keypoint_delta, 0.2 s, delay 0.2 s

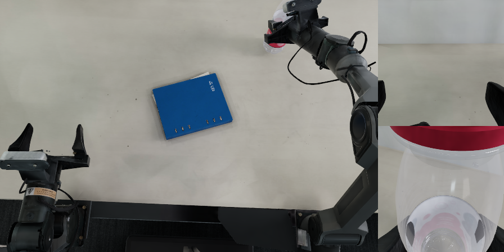R 258 739 539, -26 59 77, 95 0 32, 59. L -281 678 213, -1 21 98, 100 3 0, 99. Camera 865, 1 95 31, 100 -1 0

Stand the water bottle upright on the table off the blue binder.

R504513499513502505495503495 L500500500
